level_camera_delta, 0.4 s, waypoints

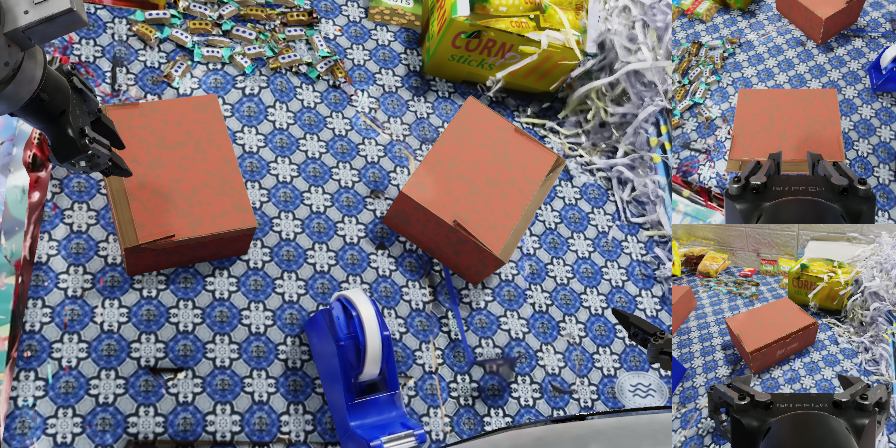R 508 698 361, -34 60 72, 91 2 41, 102. L -24 735 461, 50 85 18, 32 1 -95, 30. Camera 855, 22 85 48, 97 -25 0

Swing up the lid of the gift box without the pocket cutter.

L495516501498500501499
